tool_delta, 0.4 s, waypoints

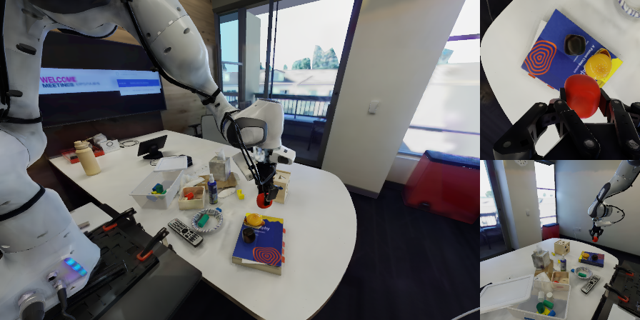R 85 395 492, 0 100 1, -33 -1 95, 45. Camera 643, 0 43 90, 100 1 0

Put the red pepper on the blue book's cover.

R482482617501498500460
